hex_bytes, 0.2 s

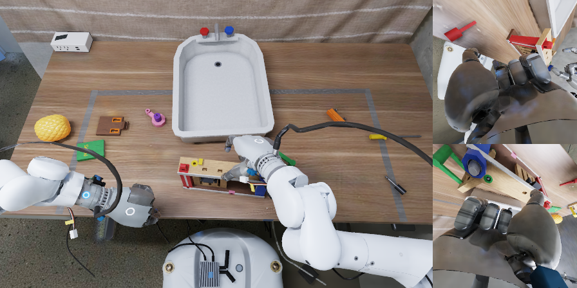R 25 672 285, -29 96 0, -14 -4 -99, 65, tips -58 -125 235, -54 -202 236, -20 -142 134, 1 -143 131, 21 -149 123. L -208 768 197, 6 86 51, 99 3 -15, 45, tips -70 139 220, -69 195 221, -32 149 122, -11 150 120, 9 156 112. Camera 845, -1 89 46, 100 1 0

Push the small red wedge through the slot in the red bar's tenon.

7B982083F7EE8257FB49C8008008008008008008008008008008008008008008007AE7718327FB8088068B5800800800800800800800800800800800800800800800
